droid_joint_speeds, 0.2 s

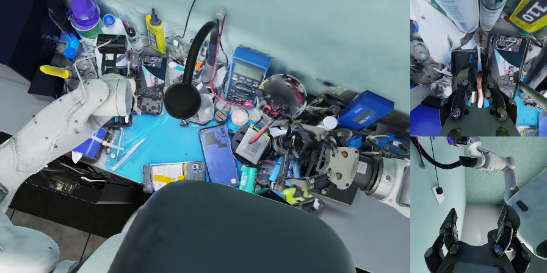R joints -6 -9 -5 -117 140 46 28, 308 -107 330, 1 100 -5, -99 0 -12, 96. L joints 68 -45 -55 -106 43 51 -60, 431 312 42, 45 15 -88, 28 -96 -2, 10. Camera 174 16 1004, 17 5 -98, 29 -96 0

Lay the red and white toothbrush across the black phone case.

[0.00, 0.00, 0.00, 0.00, 0.00, 0.00, 0.00, 0.20, 0.08, -0.11, -0.13, 0.02, 0.16, -0.09, -0.11, 0.79]
